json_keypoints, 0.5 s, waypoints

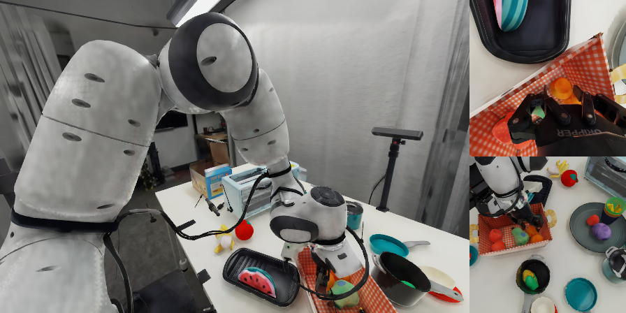R 542 -58 37, 21 9 -97, 89 39 22, 66. Camera 110 -280 590, 52 80 -29, 82 -56 -9
{"arm": {"points": [517.1, -69.1, 153.5, 503.4, -75.3, 26.9, 580.3, -41.4, 46.3]}}

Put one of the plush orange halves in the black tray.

{"arm": {"points": [520.0, -70.3, 149.0, 530.4, -65.9, 28.4, 559.1, -53.2, 35.7]}}
